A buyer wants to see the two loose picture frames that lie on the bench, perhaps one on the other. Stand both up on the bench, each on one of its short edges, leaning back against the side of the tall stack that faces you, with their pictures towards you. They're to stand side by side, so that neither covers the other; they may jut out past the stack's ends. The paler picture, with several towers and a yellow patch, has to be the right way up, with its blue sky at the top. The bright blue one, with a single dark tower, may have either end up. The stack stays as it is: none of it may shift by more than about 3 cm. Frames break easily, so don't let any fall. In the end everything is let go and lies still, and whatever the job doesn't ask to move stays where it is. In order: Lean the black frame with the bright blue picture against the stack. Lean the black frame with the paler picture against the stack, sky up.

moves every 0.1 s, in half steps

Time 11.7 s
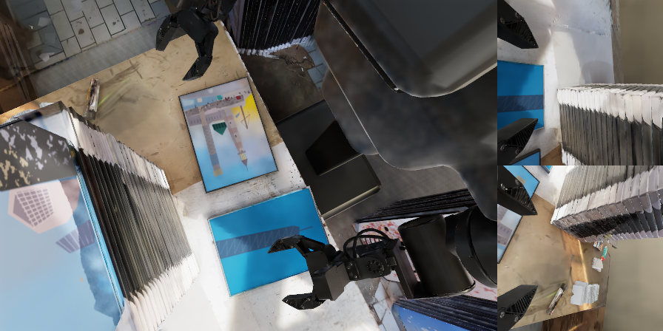C581 R449677337438558447435500576103e569609385 L514681211424560475470501595104e636607256

L483518501
L466538501503500499500
L437564501507500497490e453570447
L415582499507498497490e432586436
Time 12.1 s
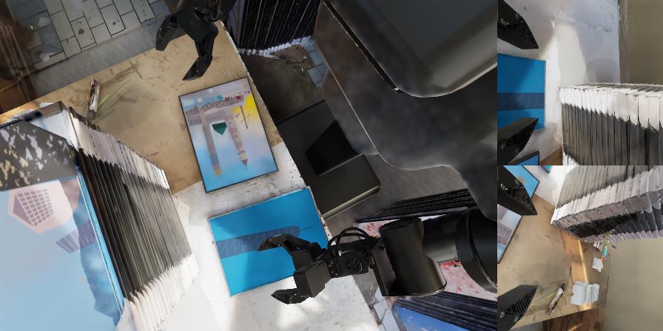C581 R449677337438558447435500576103e569609385 L507692212426563476469499595100e629616251

L398588498504502493484
L394590497506502492488
L389586494504500491487
L391590495504500486491e373566449
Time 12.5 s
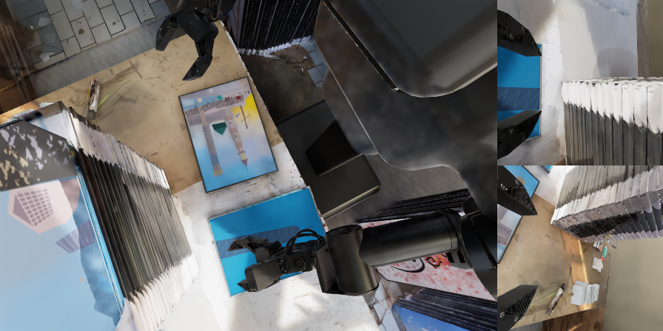C581 R449677337438558447435500576103e569609385 L489713212432571479469497595084e608632244

L395588493504500483495e368554442
L401584483502502479500
L423562485504502483500
L440540489502500489500
